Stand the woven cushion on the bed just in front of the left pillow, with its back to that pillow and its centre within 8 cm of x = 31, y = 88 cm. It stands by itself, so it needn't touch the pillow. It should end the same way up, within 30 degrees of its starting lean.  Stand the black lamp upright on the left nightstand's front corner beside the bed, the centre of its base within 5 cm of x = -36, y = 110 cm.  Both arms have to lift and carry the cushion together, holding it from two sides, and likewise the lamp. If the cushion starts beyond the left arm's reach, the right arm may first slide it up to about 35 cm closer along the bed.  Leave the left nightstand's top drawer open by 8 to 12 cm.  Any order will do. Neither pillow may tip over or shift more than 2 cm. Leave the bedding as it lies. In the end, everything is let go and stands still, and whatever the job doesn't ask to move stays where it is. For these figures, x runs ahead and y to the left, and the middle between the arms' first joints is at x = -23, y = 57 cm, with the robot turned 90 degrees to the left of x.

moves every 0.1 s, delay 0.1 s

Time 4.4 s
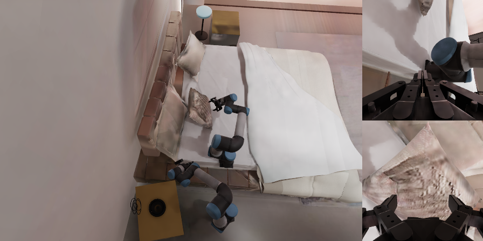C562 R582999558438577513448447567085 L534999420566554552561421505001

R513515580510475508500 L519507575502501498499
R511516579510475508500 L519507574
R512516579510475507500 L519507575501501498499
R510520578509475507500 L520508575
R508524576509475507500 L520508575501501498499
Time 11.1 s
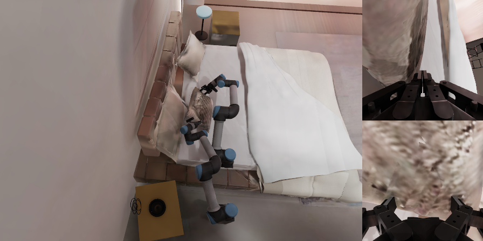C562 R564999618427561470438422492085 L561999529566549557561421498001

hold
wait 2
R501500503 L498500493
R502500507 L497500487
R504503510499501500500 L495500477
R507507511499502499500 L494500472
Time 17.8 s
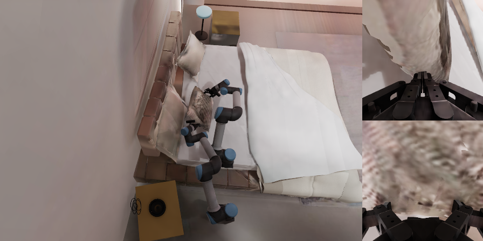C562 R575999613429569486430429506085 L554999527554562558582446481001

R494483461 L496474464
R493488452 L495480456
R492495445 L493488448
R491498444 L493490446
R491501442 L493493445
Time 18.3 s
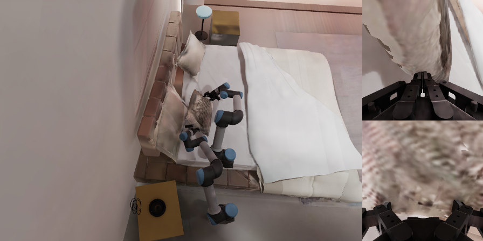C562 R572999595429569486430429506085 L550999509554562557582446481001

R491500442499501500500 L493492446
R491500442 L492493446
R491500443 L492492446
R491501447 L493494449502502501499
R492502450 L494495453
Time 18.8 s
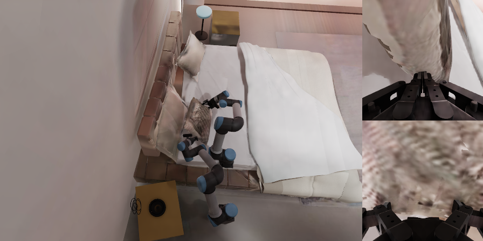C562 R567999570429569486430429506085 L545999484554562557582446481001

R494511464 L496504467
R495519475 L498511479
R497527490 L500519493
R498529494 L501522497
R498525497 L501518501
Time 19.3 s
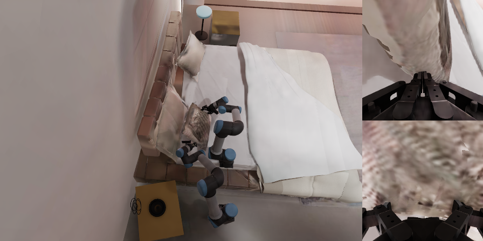C562 R565999558429569487430429506085 L543999472554562557582447480001

R498518497 L501512500
R498510497 L501504501
R499506497
R499504497 L502499500
R499504497
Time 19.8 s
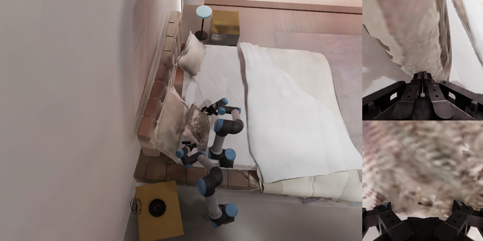C562 R565999558429569487430429506085 L543999472554562557582447479001

R498504497
R498503497
R498503497
R499503497
R499503497
R500503503 L500499495
R502503510 L499499490
R508495513 L497494480
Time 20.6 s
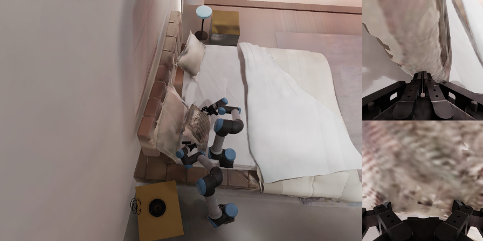C562 R565999559429569487430429506085 L543999472554561557582447479001

R513486512 L495489474
R524469509 L493478465500500500516
R531457508 L492470460500500500516
R535451506 L492466460500500500533
R533453506 L492468464501500500520
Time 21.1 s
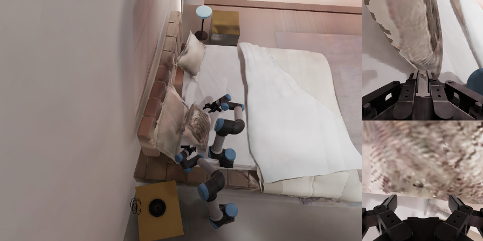C562 R574999563428568485430429507085 L540999459554562557582447479016

R524465505 L494477474501500500540
R517475504 L496484481501500500529
R508490503 L499492490500500500524
R505495502 L500495494500500500512
R502500502 L500498497
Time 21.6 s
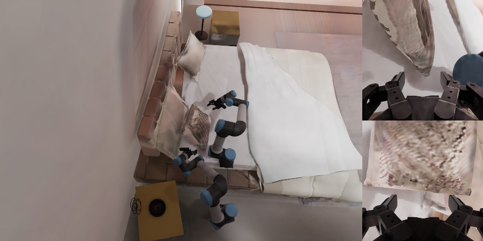C562 R582999564428568485430428507085 L537999450555561557582447479059

R502500502 L500498498
R502500502 L500498498
R501500502
hold
hold
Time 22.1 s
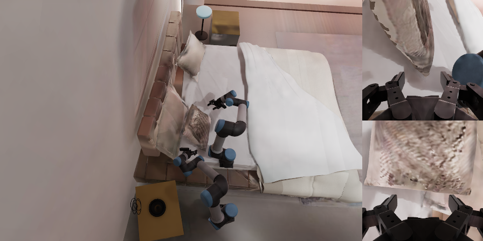C562 R583999564428568486430429507085 L537999450555561557582447479059

hold
R498497495 L498499496
R496494489498500499500 L497498492501499500500
R490484475496500498500 L492494483501499501500
R485478464494499496500 L489492476502498502500
R479468450492498495492 L483488465502498503500
R477465443490497494492 L481487458503497504500
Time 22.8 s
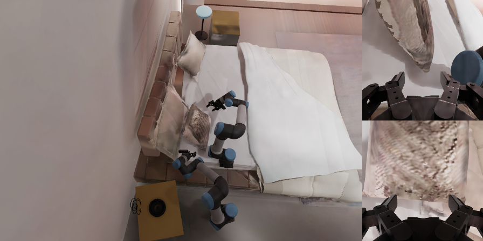C562 R579999555431570482428431510084 L534999443553561559583448479059

R475461438489497494480 L478484451503497504500
R475461439490498493487 L477483449503497504500
R474462439490498493488 L477483448503497504500
R473463438490498493500 L477483448503497505500
R472467436490497494500 L479485447504497505500
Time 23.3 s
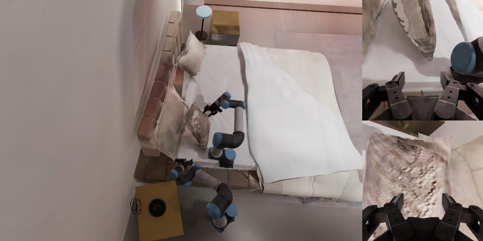C562 R567999529438571467422441518064 L523999421546561564587455481059

R471471434490497494500 L479487446504497505500
R470478433490497494500 L481490445504497504500
R469483432490498493500 L482492445503497504500
R468491431490498494500 L485495443503497505500
R467495430490498494500 L487497443504497505500
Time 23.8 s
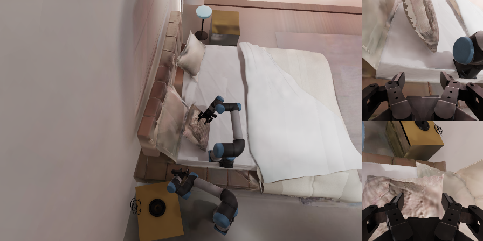C562 R552992500447570453416452524063 L514999397539560570591462482059

R467501430491498495500 L489500442504496505500
R466503431491498494500 L491501442504496505500
R466505431491498494500 L493505442504496505500
R466505431491498494500 L495507442504497505500
R467505431491498495500 L496509442504497505500
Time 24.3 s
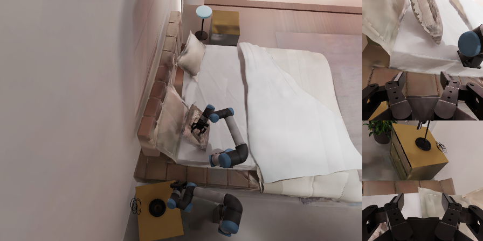C562 R536993470454567441411463527063 L508999371530558576594470486059

R466505431491498495500 L496509441504496505500
R466505431491498495500 L495510442504496505500
R466506431491498494500 L494511443504496505500
R467509432491498495500 L490514444504497506500
R467511432491498495500 L486516444504496506500
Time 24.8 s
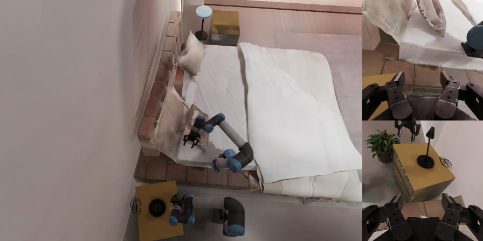C562 R520995440462561431408474529063 L505999344521555581597479489059

R467514432492498495500 L480518446504496505500
R467515432492498495500 L478519447504496505500
R467518434492498495500 L473521451504497505500
R468520434492499495500 L470522453504497506500
R468523435493499495500 L465524456504496505500
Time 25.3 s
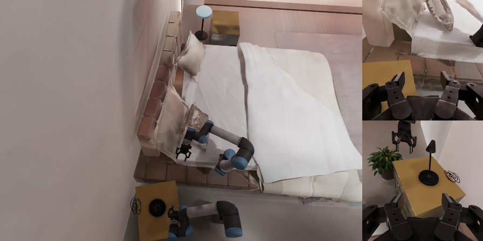C562 R503999410468554423405484528063 L496999321512551585599487494059

R468525435494499496500 L464525458504496505500
R468527436494498496500 L462526460504496504500
R469529436494498496500 L462526461503497505500
R470529436494499496500 L460527464503497504500
R469529437494499496500 L460528467503497504500
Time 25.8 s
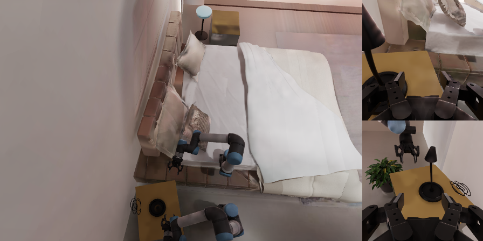C562 R487999382472549417404492527063 L479999303503546589600495499059

R467529438494499496500 L460529478503498503500
R465530440494498496500 L460530486502498503500
R461534447496499497500 L459530500
R457537453497499498500 L458531507
R457537466 L464526514
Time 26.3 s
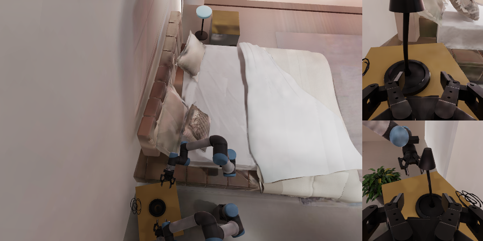C562 R470999357476543413404499526063 L461999296498543590600499502059

R460534475 L470523514
R472524486 L480515511
R481517490 L485512508
R493508495 L493506504
R497504498 L496504503
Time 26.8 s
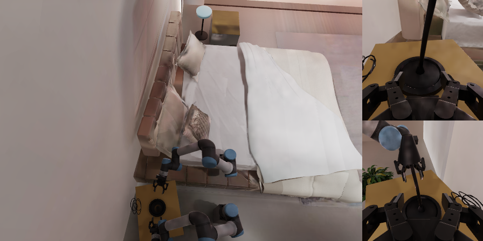C562 R455999349476542413403499526063 L451999301498543590600499502059

L498502501
L498502501
L499502501
L499502501
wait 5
R501502494 L499501502501500501500
R501504489500501502500 L499503505501500502500
R502508477501501504500 L499507512500501503500
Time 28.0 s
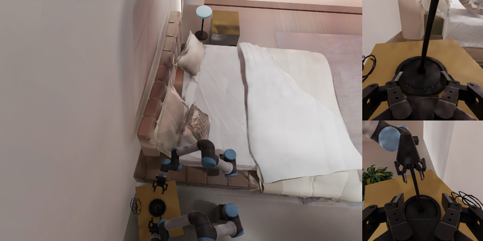C562 R455999347476542413403499526063 L450999302498542591600500502059

R502510469501502506500 L500510518500502504500
R503512462502502506488 L500513523500503505491
R503512461502502507488 L500515525500503505491
R503512461502502507481 L500514524500502504483
R502512461502502507491 L501512521500501502492
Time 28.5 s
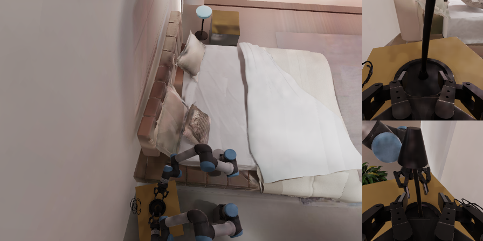C562 R456999333470542415405490529051 L450999311498542591600507499050

R500512465501502505492 L501510518500501501492
R498511470501502504500 L501510517
R495511475 L501510516
R493510478 L502510516
R493509482 L502508513
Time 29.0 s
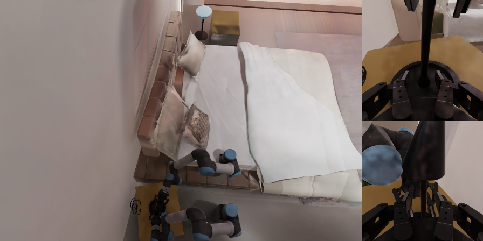C562 R455999318465542416406483531042 L450999319498542591600509498042

R494507485 L502506511
R496504492 L501504505
R497501497 L502503502
L502502500
hold
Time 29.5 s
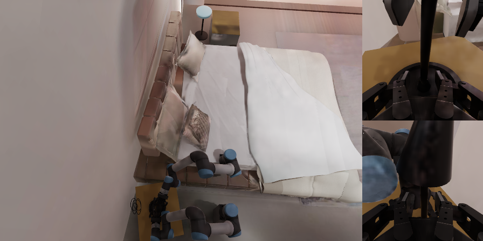C562 R453999314465542416406483531042 L450999322498542591600509497042

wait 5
R499499501500500500493 L501499500500500500493
R498497502500500500493 L501498501500500500493
R499497502501500501488 L501498501500500500487
R500497501501499501494 L500498500500499500493
R500497500500499501486 L500498500500500501485
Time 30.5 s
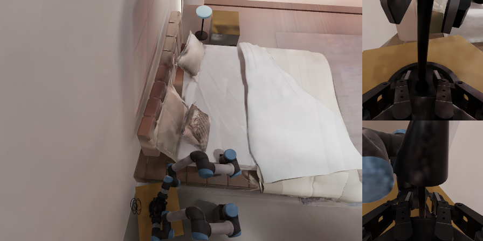C562 R452999314465542416406483531032 L450999322499542591600508498032

R500497499499500500491 L500498500500500501491
R500497500499500500486 L500498500500500500492
R501499500500500500493 L499498500
R501499500500499500494
hold
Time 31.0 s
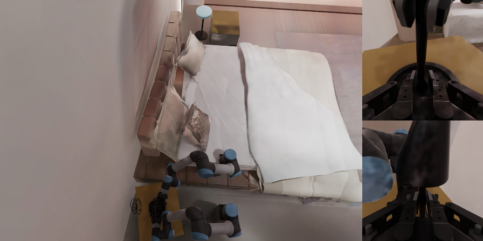C562 R452999314465542416406482530014 L451999322498542591600508498021

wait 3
L499500500
L498500500
hold
hold
L500501500500500500493
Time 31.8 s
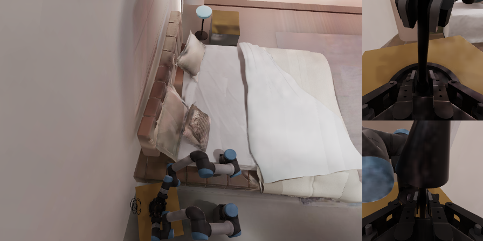C562 R453999314465542416406482530014 L450999322498542591600509498021

L500501500500500500493
L500501500500500500493
hold
hold
hold
R500500500500501500486 L500501500500500499487
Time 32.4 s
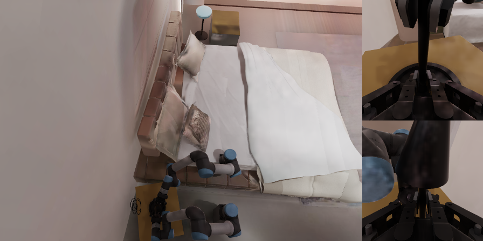C562 R453999314465542416406482530014 L450999322498542591600509498013

R500500500500500500486 L500501500500500499487
R500500500500500500488 L500501500500500499487
R500501500500500500488
R500501500500500500488
hold
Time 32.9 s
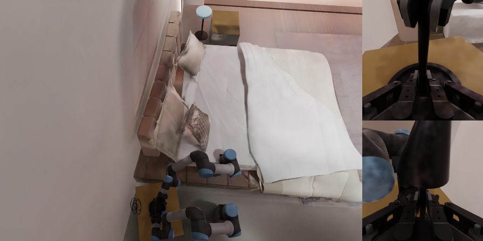C562 R452999314465542416406482530012 L450999322498542591600508498012

R501495499 L500496500
R500489499 L500490500
R500482500 L500483500
R501478499 L500479500
R501478499 L500478500
